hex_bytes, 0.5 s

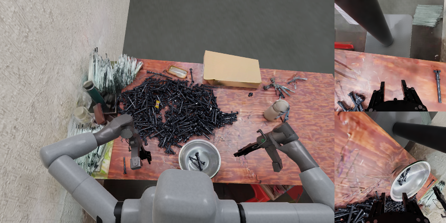R 352 1044 290, -51 86 -7, -70 -46 -54, 38. L -130 1122 259, 21 88 -43, -97 15 -17, 38. Camera 1217, -1 89 45, 100 1 0

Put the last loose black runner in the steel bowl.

80080080080080080071C78FB7280E71E852795722
